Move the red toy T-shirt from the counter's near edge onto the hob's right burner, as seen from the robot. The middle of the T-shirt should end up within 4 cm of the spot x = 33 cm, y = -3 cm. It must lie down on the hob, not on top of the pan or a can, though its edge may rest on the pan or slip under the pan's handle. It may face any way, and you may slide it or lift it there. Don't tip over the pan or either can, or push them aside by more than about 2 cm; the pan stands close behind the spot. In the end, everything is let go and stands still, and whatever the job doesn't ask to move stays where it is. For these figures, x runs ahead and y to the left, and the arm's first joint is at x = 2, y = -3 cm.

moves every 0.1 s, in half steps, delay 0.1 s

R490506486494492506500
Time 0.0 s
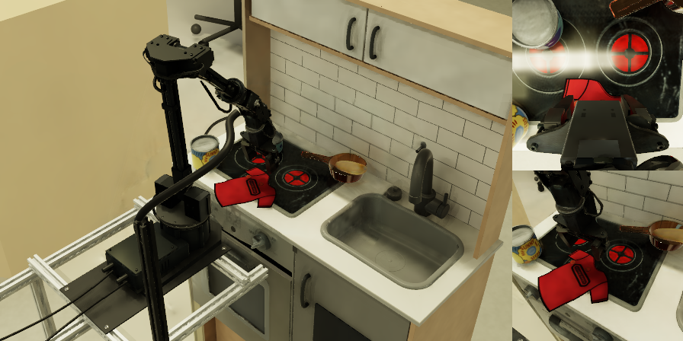C537 R504710535516598515430500572052

R485512476488484511500
R483516471485482512500
R485518471486486510500
R490514480491492507500
R491514482491494507500
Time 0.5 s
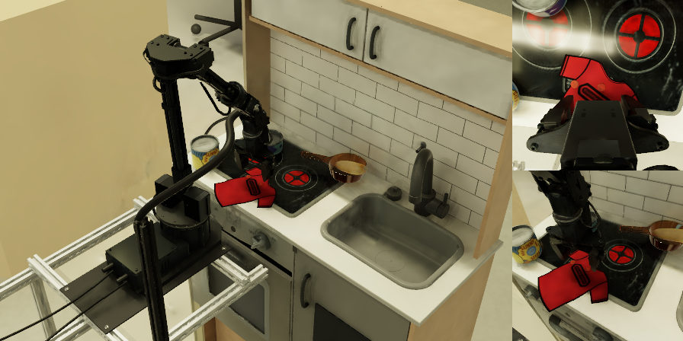C537 R500713529506600508420501560052

R493514483491494507500
R495514485492494506500
R496512488492494504500
R494512487494496506500
R497510490494496504500
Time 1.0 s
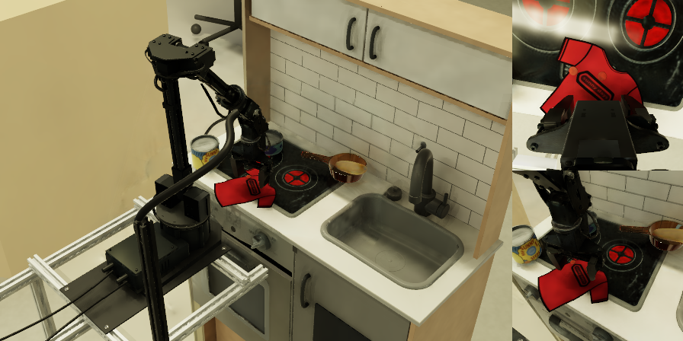C537 R498715526502600502416500554052

R500514494
R500516494
R501512496
R504508499
R504504501
